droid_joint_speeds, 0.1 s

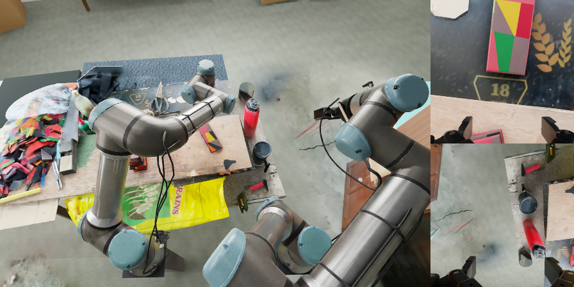R joints 44 -127 111 -94 -71 -41, 371 -366 424, 46 0 -89, 1 100 1, 87. L joints 59 -51 79 -117 -90 134, 679 52 61, -1 1 -100, 26 -97 -1, 87. Camera -83 24 1046, 50 -1 -86, -2 -100 0

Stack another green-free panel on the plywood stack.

[0.00, 0.00, 0.00, 0.00, 0.00, 0.00, 0.00, -0.37, -0.46, 0.74, -0.27, 0.00, -0.76, 0.00]
